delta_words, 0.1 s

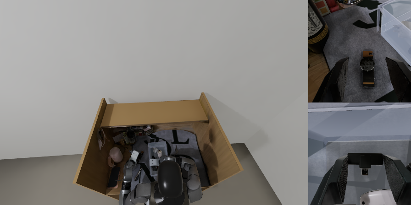R -14 1078 288, -50 86 -6, -8 2 100, 42. L -145 1015 374, 31 55 77, 90 8 -42, 49. Camera 1111, -1 72 69, 100 2 0

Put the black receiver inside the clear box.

R left 1 down 10 near 2 tipaway 1 ccw 1 tipright 1 close 42 L open 1
